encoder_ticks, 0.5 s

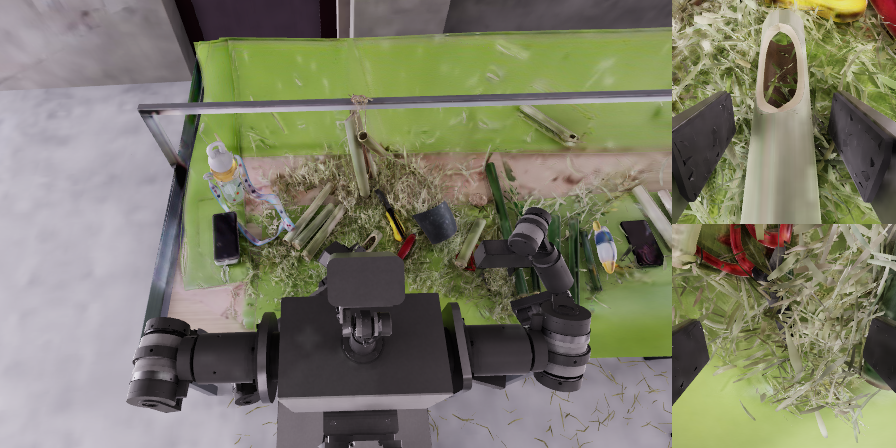R joints 134 -67 63 115 57 -137 -126, 284 -416 74, -2 1 -100, 0 -100 -1, 86. L joints -82 -110 166 -97 44 73 -26, 377 -40 32, 66 -42 -63, -62 -77 -14, 52. Camera -166 42 1203, 48 0 -88, -3 -100 -1
3569,1283,2760,3360,2697,491,615,86,1116,794,3931,940,2550,2874,1755,52

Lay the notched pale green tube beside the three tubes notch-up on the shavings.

3569,1283,2760,3360,2697,491,615,86,922,741,3927,870,2282,3139,1708,52
